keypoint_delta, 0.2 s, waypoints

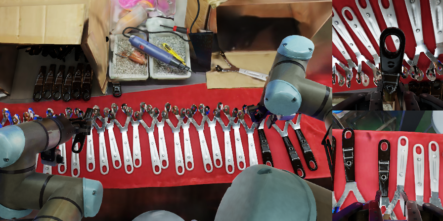R 318 820 271, 3 95 -30, -100 0 -8, 34. L -255 764 260, 21 86 47, -97 12 21, 27. Camera 892, 0 93 36, 100 0 0

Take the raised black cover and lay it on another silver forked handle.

R374478571492502504500502513 L500500499526497495474504506
